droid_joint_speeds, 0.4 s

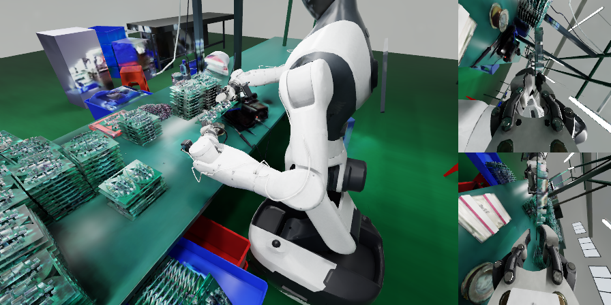R joints -29 -55 25 -78 -113 -25 -55, 423 30 237, -13 98 -14, 45 19 87, 18. L joints 109 -52 -105 -113 -55 24 -51, 356 223 234, 54 -84 -10, 45 18 87, 4. Camera -118 861 703, 40 -67 -62, -86 -51 0

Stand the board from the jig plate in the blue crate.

[0.01, 0.04, 0.01, 0.00, 0.00, 0.00, -0.04, 0.82, 0.00, 0.00, 0.00, 0.00, 0.00, 0.00, 0.00, 1.00]
